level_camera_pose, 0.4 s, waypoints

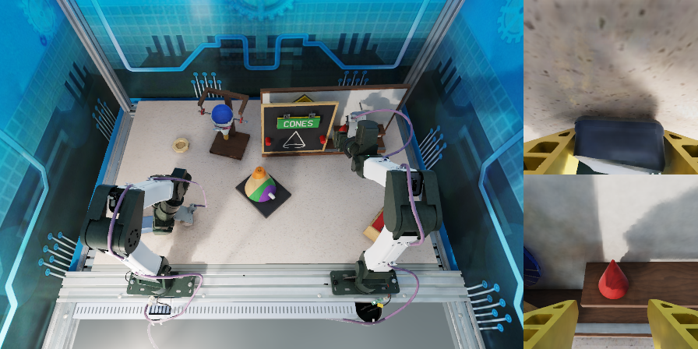R 292 833 639, -4 51 86, 100 0 5, 49. L -356 944 355, -49 87 -7, 17 2 -99, 51. Camera 961, -1 87 50, 100 1 0
R573708410496551586600500505049 L411736339451587493517502401051

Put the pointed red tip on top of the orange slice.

R573712419497549587600500503049 L411736339451587493517501401045
